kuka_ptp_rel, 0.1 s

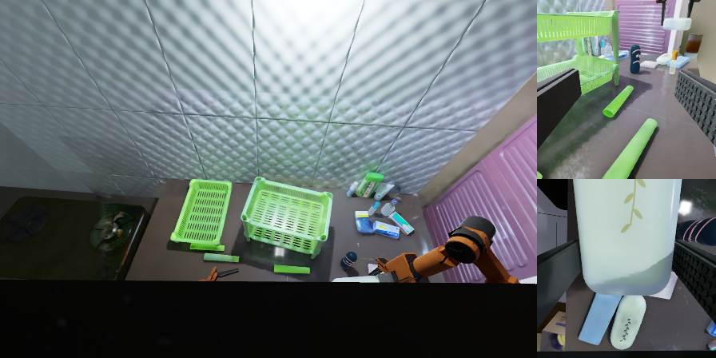R joints 106 -50 -112 -116 53 107 -57, 204 -331 179, -2 14 -99, 100 8 -1, 68. L joints -68 -62 146 -80 16 -38 -8, 223 84 147, 33 -94 -11, -94 -33 0, 73. Torso joints 197. Base. Camera 57 0 944, 59 0 -81, 1 -100 0

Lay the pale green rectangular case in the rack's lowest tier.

R: PTP_REL {A1 0.87, A2 -2.01, A3 -1.29, A4 -0.22, A5 -1.26, A6 1.03, A7 0.80}
R: GRIP(60.4)
